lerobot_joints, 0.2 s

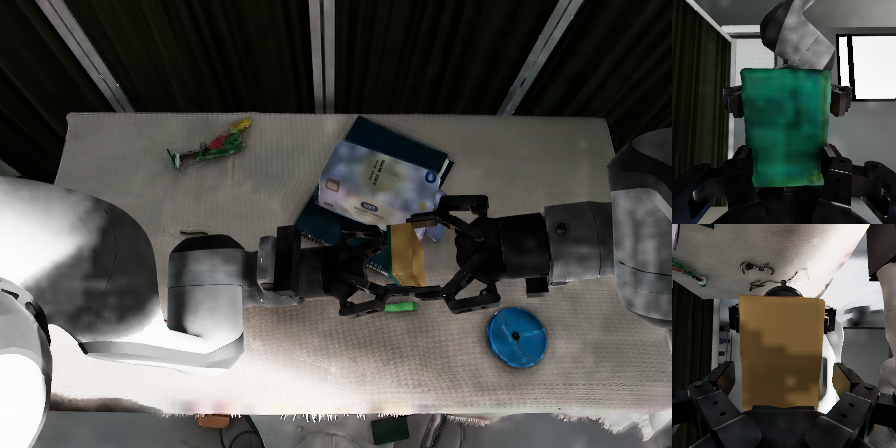R joints -50 -13 39 -146 71 89 -4, 394 -87 294, -6 94 -34, -100 -6 0, 85. L joints 16 24 -26 -144 -102 83 123, 396 -80 249, 5 -94 34, -100 -6 1, 52. Camera 202 7 857, 38 1 -93, 7 -100 1
{"right_j1.pos": -50.0, "right_j2.pos": -13.0, "right_j3.pos": 39.1, "right_j4.pos": -145.6, "right_j5.pos": 71.2, "right_j6.pos": 88.8, "right_j7.pos": -4.1, "right_grip.pos": 100, "left_j1.pos": 15.9, "left_j2.pos": 23.8, "left_j3.pos": -25.6, "left_j4.pos": -144.1, "left_j5.pos": -102.4, "left_j6.pos": 82.9, "left_j7.pos": 122.6, "left_grip.pos": 61}

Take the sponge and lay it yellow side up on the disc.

{"right_j1.pos": -49.6, "right_j2.pos": -13.2, "right_j3.pos": 39.5, "right_j4.pos": -145.9, "right_j5.pos": 72.0, "right_j6.pos": 89.8, "right_j7.pos": -3.9, "right_grip.pos": 53, "left_j1.pos": 15.9, "left_j2.pos": 23.8, "left_j3.pos": -25.6, "left_j4.pos": -144.1, "left_j5.pos": -102.4, "left_j6.pos": 82.8, "left_j7.pos": 122.6, "left_grip.pos": 15}
